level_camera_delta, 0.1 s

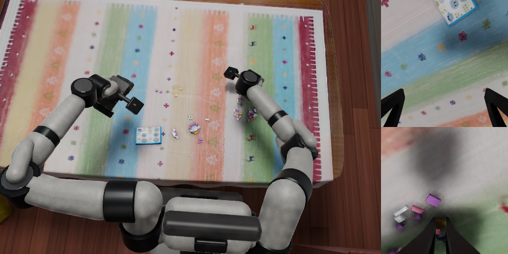R 227 1209 507, 0 100 0, 58 0 82, 10. L -246 1037 406, 0 100 0, -53 0 -85, 89. Camera 1221, 0 96 29, 100 0 0

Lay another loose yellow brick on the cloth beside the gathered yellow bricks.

R500500500500500500494 L500500500500500500501
